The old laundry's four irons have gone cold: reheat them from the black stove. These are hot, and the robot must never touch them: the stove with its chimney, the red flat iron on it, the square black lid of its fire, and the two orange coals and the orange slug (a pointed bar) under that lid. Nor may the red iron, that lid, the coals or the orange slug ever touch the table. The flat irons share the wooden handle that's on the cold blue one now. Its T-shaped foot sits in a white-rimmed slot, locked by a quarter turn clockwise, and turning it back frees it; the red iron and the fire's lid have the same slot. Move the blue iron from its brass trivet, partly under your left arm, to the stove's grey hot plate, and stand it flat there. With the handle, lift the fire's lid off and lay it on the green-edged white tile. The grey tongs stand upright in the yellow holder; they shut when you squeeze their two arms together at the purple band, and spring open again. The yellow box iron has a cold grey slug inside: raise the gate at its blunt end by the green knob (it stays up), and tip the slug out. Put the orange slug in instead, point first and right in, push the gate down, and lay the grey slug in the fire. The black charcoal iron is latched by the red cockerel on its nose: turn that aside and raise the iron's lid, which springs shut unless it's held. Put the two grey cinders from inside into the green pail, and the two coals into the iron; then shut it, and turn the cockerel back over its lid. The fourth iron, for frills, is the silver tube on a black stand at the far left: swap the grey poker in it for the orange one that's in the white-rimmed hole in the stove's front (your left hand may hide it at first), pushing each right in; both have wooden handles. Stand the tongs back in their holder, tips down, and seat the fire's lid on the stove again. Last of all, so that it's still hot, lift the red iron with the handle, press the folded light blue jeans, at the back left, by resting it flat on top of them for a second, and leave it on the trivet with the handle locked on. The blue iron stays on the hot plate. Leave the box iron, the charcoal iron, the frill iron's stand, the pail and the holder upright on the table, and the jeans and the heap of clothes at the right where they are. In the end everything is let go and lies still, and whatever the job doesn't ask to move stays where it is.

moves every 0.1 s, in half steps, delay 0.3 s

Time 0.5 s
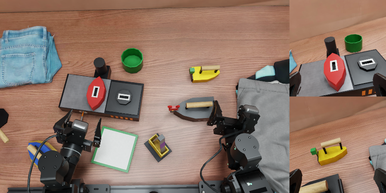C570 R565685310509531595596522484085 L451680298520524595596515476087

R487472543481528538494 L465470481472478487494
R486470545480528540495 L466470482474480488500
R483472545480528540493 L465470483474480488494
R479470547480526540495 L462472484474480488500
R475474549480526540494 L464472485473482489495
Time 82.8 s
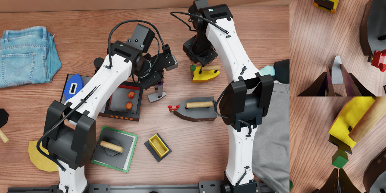C570 R543698352498600496561498421004 L511693333550586507534487407026

L527492491508506499500
L523492493507506498500
L516492502507504498500
L513484512508500496500
L514484515509500494500
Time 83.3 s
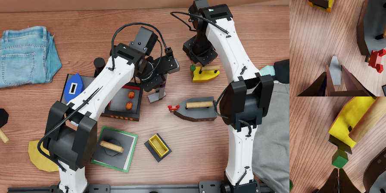C570 R543698352498600496561498421004 L513696330548588504532487406026

L514488515506500495500
L514494515505500496500
L512496514505500496500
L511496516505500496500
L509496514505500496500
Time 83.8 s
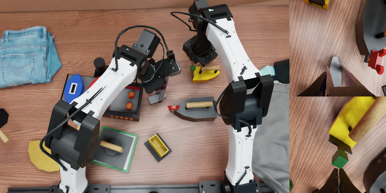C570 R543698352498600496561498421004 L514697330548588504531487406026

L508494513
L508494513
L506494515
L506494515
L505494514
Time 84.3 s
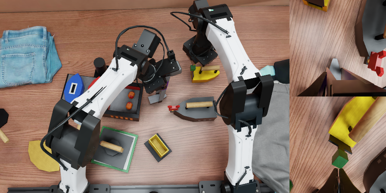C570 R543698352498600496561498421004 L514697330549587503531486406026

L503494510
L501492508
L501492506
L501492506
L501492506
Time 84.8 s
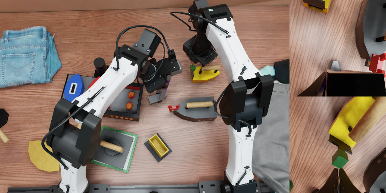C570 R543698352498600496561498421004 L515697331550587504531487406026

L501492506
L499492504
L500492503
L500492503
L500494503
L502494501
L502494501
L502494501
L501494498
L501494498
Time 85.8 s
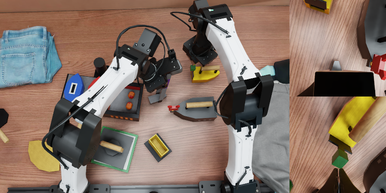C570 R543698352498600496561498421004 L515697331549587505531488406026

L501494498
L496498499500498500500
L490502500499498502500
L488504499
L485502496496498502500
L482502494495496504500
L478502493492496504500
L473502492492496504500
L476502495493496502500
L478502496495496504500
L480502497495496504500
L480502497495496504500
L480502497496496502500
